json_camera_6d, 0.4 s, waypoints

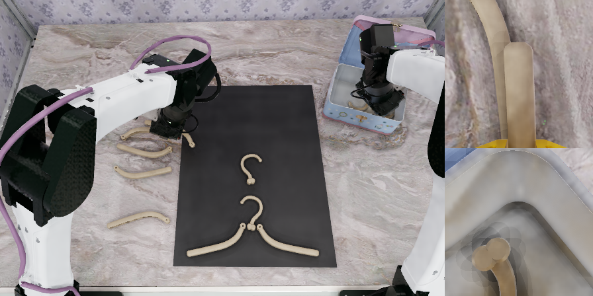R 388 -114 809, 45 16 88, 51 76 -40, 21. L -133 -52 774, -30 21 93, 25 -92 29, 12. Camera 704, -2 -44 -90
{"right": {"position": [0.388, -0.114, 0.809], "rotation": [0.731, -0.630, -0.261, 0.513, 0.761, -0.398], "gripper": 0.021}, "left": {"position": [-0.133, -0.052, 0.774], "rotation": [-0.921, -0.319, -0.224, 0.250, -0.925, 0.287], "gripper": 0.012}}

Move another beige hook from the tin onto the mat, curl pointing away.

{"right": {"position": [0.387, -0.111, 0.813], "rotation": [0.730, -0.636, -0.250, 0.520, 0.754, -0.401], "gripper": 0.021}, "left": {"position": [-0.131, -0.073, 0.744], "rotation": [-0.936, -0.283, -0.210, 0.240, -0.948, 0.208], "gripper": 0.000}}
